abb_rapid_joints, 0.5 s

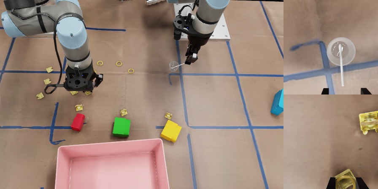R joints 104 -76 128 -143 -91 14, 402 -137 22, 0 0 -100, 1 -100 0, 24. L joints -85 -73 -145 -52 87 106, 295 256 85, -1 -5 -100, -98 18 0, 36. Camera 866 16 804, -49 6 -87, 2 100 6
T_ROB_R: MoveAbsJ [104.2,-75.7,127.7,-142.8,-90.5,13.6], vmax, fine, tool0;
T_ROB_R: g_MoveTo 23.7;
T_ROB_L: MoveAbsJ [-84.6,-73.3,-144.9,-52.4,87.5,105.7], vmax, fine, tool0;
T_ROB_L: g_MoveTo 35.7;

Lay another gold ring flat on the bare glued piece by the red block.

T_ROB_R: MoveAbsJ [104.0,-75.2,127.5,-143.1,-90.5,13.4], vmax, fine, tool0;
T_ROB_R: g_MoveTo 35.9;
T_ROB_L: g_MoveTo 35.5;
